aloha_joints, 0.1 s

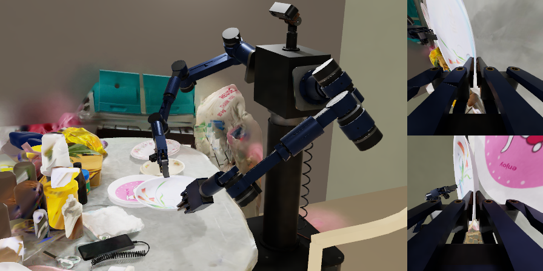R joints 155 -74 59 7 26 -25, 509 88 90, 12 91 -40, -7 -39 -92, 4. L joints 34 22 -74 8 -50 30, 529 350 93, 19 -74 -65, 0 66 -75, 4. Camera 935 1678 851, -32 -88 -34, -94 34 0
[0.586, 0.387, -1.286, 0.138, -0.872, 0.520, 0.05, 2.713, -1.285, 1.023, 0.115, 0.453, -0.441, 0.05]

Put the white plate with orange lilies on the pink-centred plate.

[0.571, 0.408, -1.288, 0.149, -0.849, 0.496, 0.00, 2.709, -1.264, 1.014, 0.111, 0.485, -0.443, 0.00]
